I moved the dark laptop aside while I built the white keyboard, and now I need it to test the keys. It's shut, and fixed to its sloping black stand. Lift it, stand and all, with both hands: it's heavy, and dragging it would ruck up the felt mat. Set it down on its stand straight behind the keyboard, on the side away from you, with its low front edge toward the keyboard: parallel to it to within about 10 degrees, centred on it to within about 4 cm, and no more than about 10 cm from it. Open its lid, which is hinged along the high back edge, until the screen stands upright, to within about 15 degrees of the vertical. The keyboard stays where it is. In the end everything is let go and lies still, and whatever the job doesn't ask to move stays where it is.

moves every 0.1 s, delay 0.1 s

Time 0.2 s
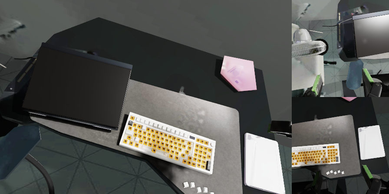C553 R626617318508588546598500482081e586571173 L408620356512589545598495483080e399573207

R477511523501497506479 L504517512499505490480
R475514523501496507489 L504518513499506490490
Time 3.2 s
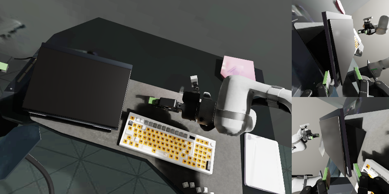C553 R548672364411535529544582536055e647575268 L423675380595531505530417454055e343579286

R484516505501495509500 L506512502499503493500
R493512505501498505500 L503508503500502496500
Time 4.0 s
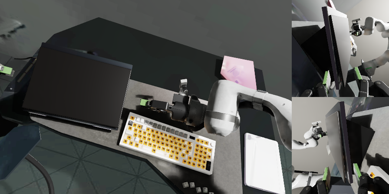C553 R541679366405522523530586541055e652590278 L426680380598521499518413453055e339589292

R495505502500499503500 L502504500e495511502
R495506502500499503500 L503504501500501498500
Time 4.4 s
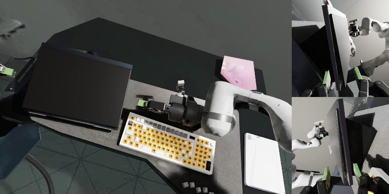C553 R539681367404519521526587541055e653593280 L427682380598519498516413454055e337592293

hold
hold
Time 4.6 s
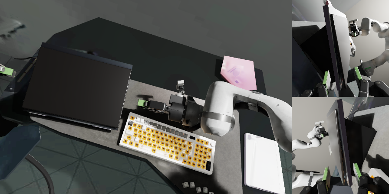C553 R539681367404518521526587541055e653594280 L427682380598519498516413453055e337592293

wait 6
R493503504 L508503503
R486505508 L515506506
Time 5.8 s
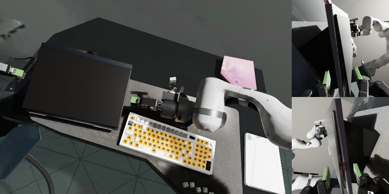C553 R531683371404519520526587541055e649598286 L435685383598519497516413454055e338596298

R475504509 L526503503
R473506508 L528504502e498514509
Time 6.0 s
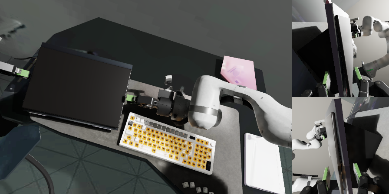C553 R527684373404519520526587541055e647600289 L440686384598519497516413454055e338597301

R481505506501501500492e496518511 L519503501500500499491e497513505
R489503504501501500492e500514506 L511502501500500499491
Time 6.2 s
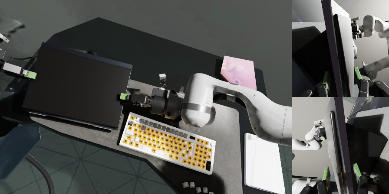C553 R521685374404519520526587541054e645603292 L446686383598519497516413454054e339599303

R499500502500501501460 L502500501500500500460
R500500501500500501460 L501499501500499500460
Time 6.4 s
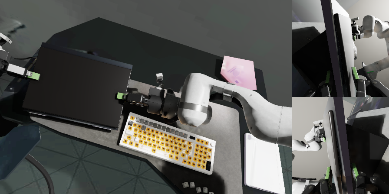C553 R520686374404519521526587541045e645605293 L447687384598519497515413454045e338600303

R500500500500500500460 L501499501500499500460
R499499500500500500465 L500500501500499500466
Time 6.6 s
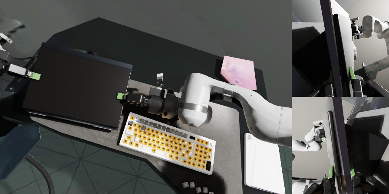C553 R520686375404519521526587541034e645605293 L447687383598518497515413454033e338600303

R499499500500500500467 L500500501500499500467
R499499500500500500467 L500500501500499500467
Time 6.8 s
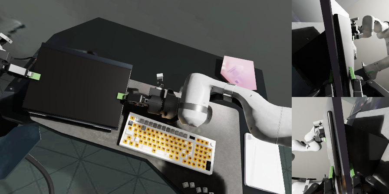C553 R520686375404519521526587541034e645605293 L447687383598518497515413454033e338600303

R499499500500500500467
hold
hold
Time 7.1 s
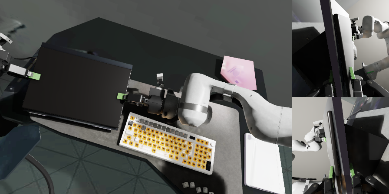C553 R520686375404519521526587541034e645605293 L447687383598518497515413454033e338600303

hold
hold
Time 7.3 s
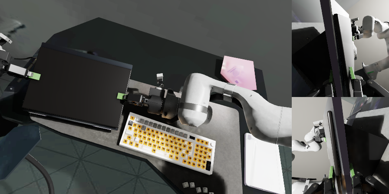C553 R520686375404519521526587541034e645605293 L447687383598519497515413454034e338600303

R499495500 L500496501
R499491500 L500492501
R499480500 L500481501
R500470500 L501471501
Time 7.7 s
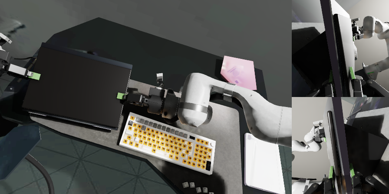C553 R520685375404519521527587541034e645604293 L447686384598519498516412454034e338600302

R500461500 L501460500
R500461500 L501459499
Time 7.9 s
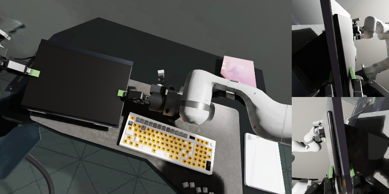C553 R520679375404520521527587541034e645601291 L447681384598519498516413454034e338597300

R500475500e504491492 L501474499
R500489500e504500496 L501488500
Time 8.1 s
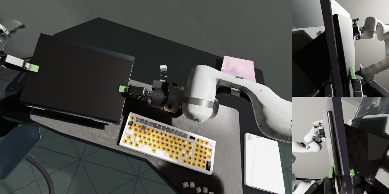C553 R520673375404520521527587541034e645597290 L447675384598519498516413454034e339593298

R500498500 L502496500
R500496501 L501494501
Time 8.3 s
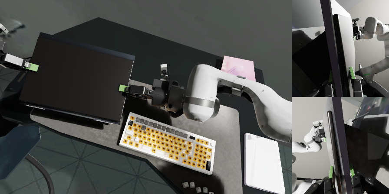C553 R520673374404520521527587541034e646597289 L447674383598520498517412455034e339592297

R500492502 L501491502
R500492502 L501491502
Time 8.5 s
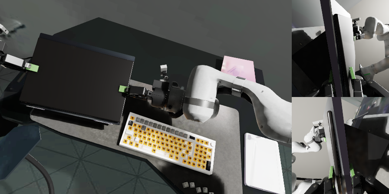C553 R520673374404520521527587541034e646597289 L447674383598520498517413454034e339592298

R500495501 L501494500
R499498500 L500496499
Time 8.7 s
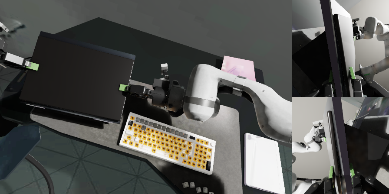C553 R520672375404520521527587541034e646597289 L447673384598519498516413454034e339592298

R499498500 L501497499
R500499500 L501498499
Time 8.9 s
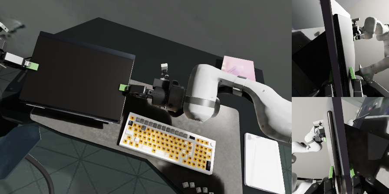C553 R520672375404519521526587541034e646597289 L447673384598519498516413454034e339592297

hold
hold
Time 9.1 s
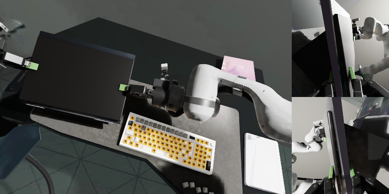C553 R520671375404519521526587541034e646597289 L447673384598519498516413454034e339592297

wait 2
R507495502 L508495502
R515491503 L516491503
R526490504500501500490 L527491506500501500490
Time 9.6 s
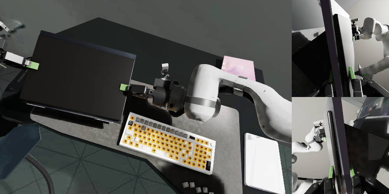C553 R521670375404518521526587542034e647596288 L448671384598518498515413454034e339592298

R531493504 L533495506
R532497504 L534499507500501501490
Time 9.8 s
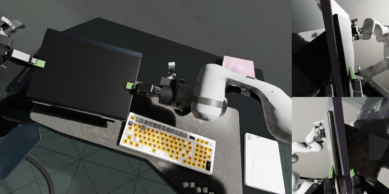C553 R527668376404518522526587542034e648593285 L454669385598518497515413454033e341592301

R531498505499501500490 L533500507
R529498505e510497487 L531500508500501501490
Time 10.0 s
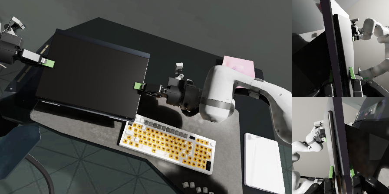C553 R534668376404518523526587542034e651592281 L462669387598518496514413454033e342593305

R530499506e511499487 L532502508e506514521
R531500506500501499490 L533502508501501501490e507516522
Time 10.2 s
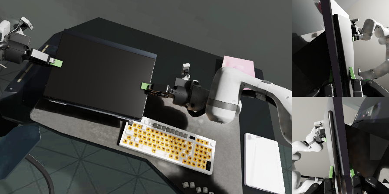C553 R541668377404518523526587541034e653591278 L468668388598518496514412454033e344595309

R531500505 L533503508501501501490
R530500505 L532502508
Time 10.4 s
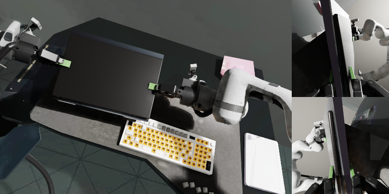C553 R548668378405518524527587541034e655591276 L475668389598518495514413453033e346598313

R530500506499501500490 L532502508500501501490
R531500506 L533502508
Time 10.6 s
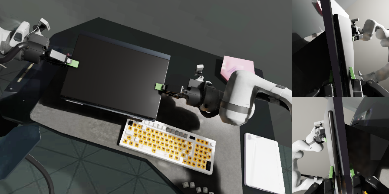C553 R554667379405518525527587541034e656590273 L481668391598518494513413453033e348600318

R531500505 L533502508500501501490
R531499506 L533502508
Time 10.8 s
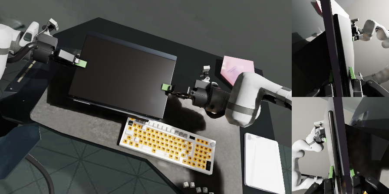C553 R561668380405518526527587541034e657589271 L488668392598518493513412454033e352602322

R530499506499501499490e508503491 L533502509501501501490
R530499505e509505490 L532502508
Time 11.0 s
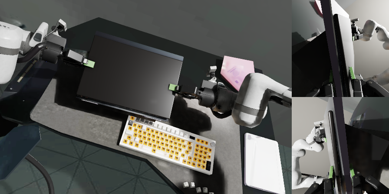C553 R568668381405518526528587541034e658589269 L495668393598518493513412454033e355603326

R531500505 L533503508501501501490
R531501506499501500490 L533503509
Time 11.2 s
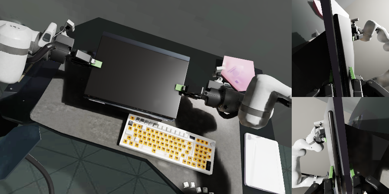C553 R574667381405518527528587540034e660590267 L502668394598518492512412453033e360605330

R530500507 L533503510501501501490
R530500506 L533502509e522513518
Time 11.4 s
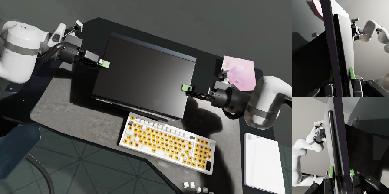C553 R581668382406518527529587540034e661591266 L509668396598518491512412453033e364607334

R531500506499501500490 L533502509501501501490e523513517
R531500506 L533502508
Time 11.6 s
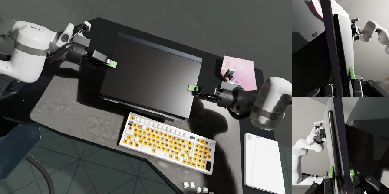C553 R588668383406518528529587540034e661591265 L515669397598518491511412453033e369609337

R530500506 L533502508501501501490
R531500506499501500490e508511495 L533502509
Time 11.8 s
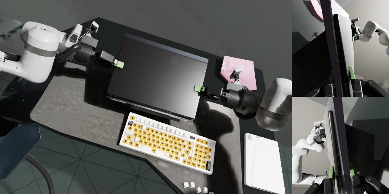C553 R594668384406519529529587540034e662592264 L522669398598518490511412453033e374611340

R531500506e509512494 L533503509501501501490
R531500505 L533503509
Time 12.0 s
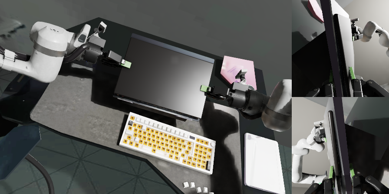C553 R601668385406519529530587540034e663594263 L529669400598517489511412453033e379613343

R531500506500501500490 L534502509501501501490
R530501507 L533504509
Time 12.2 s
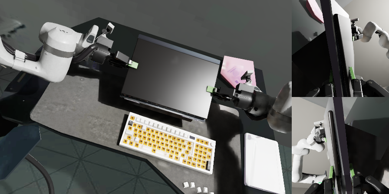C553 R608668386406519530530587539034e665596262 L536669401598517489510412453033e385614345

R530505506499501501490 L532506509501501502490
R528510506 L531511509
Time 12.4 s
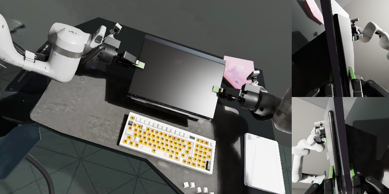C553 R614668387407519531530587539034e666597262 L542669402598517488510412454033e392616347

R527513506 L530515509502501502490e531518507
R522519506499501500490 L525522508e526524505
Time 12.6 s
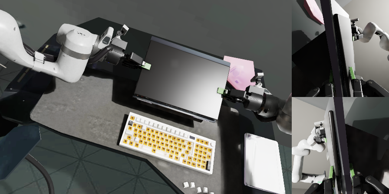C553 R621670387407518531530587539034e667600262 L549671403598518487510412454033e398618348

R515521504e505521504 L518525506501501501490
R508515503e504516502 L511518504
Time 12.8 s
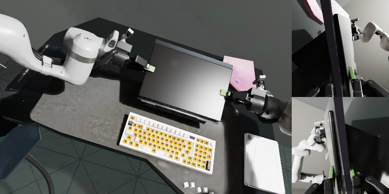C553 R625675388407518532530587539034e668604263 L553676404598518487510412454033e402623349

R504512502 L506514503
R502510501 L504513502
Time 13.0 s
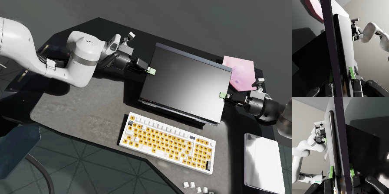C553 R627678388407518532530587539034e669608264 L555679405597518486510412454033e405626349

R500512501 L503515501
R500512501 L503514501
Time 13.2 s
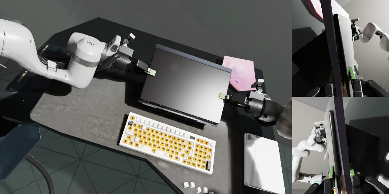C553 R627681388407518532530587539034e669609264 L555682405598517486509412454033e406627349

R500504501 L503506501
R500502500 L502505501
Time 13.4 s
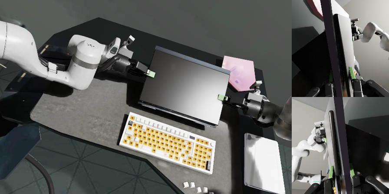C553 R627683389407518532530587539034e669611265 L556684405597518486509412454033e406628349

R499504500 L502506501
R499507500 L501509500
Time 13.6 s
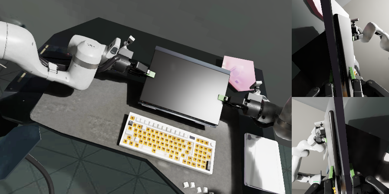C553 R627683389407518532530587539034e669611265 L556684405597517486509412454033e407629349

R499508500 L501510500
R499507500 L502509501
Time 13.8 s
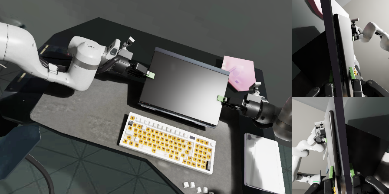C553 R627685389407518532530587539034e669612265 L556686405598517486509412454033e407630349

R499504500 L502507501
R499503501 L502507501
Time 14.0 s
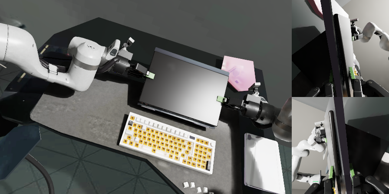C553 R628686388407517532530587539034e669613265 L556686405598517486509412454033e407630349

R499503501 L501507501503500502490
R499503501 L501507501503500502490
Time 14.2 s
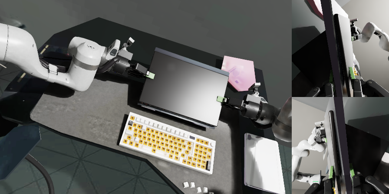C553 R628686388407517532530587539034e669613266 L556686405598517486509412454033e407630349

R499503500 L501507501503500502490
R499503501 L501507501502500502490
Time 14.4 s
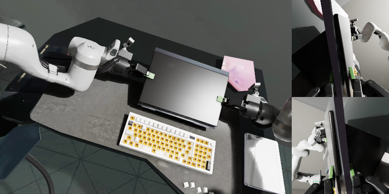C553 R628686388407517532530587539033e669613266 L556686405598517486508412454033e407630349

R499503501 L501507501502500502490
R499503501 L501507501502499502490
R499502501 L501507501
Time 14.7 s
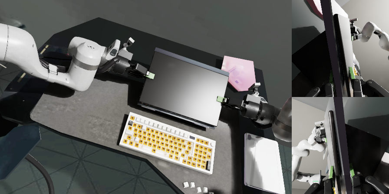C553 R628686388407517532530587539033e669613266 L556686405598517486508412454033e407630349

R499502501499500499517 L501507501502499502517
R499502501499500499517 L501507501502499502517
